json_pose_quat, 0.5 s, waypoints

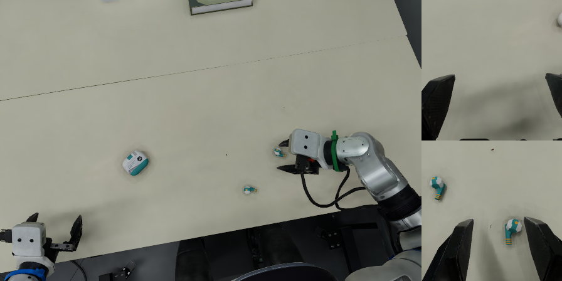R 258 -131 43, 23 67 -71, 94 -35 -3, 44. L 228 355 68, 80 -18 -58, -27 -96 -7, 81. Camera 132 39 763, 26 -3 -96, -21 -98 -2
{"right": {"position": [0.258, -0.131, 0.043], "rotation": [0.229, -0.762, -0.522, -0.308], "gripper": 0.044}, "left": {"position": [0.228, 0.355, 0.068], "rotation": [0.029, 0.878, -0.136, 0.457], "gripper": 0.081}}

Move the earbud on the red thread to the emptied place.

{"right": {"position": [0.271, -0.150, 0.040], "rotation": [0.220, -0.762, -0.523, -0.312]}}
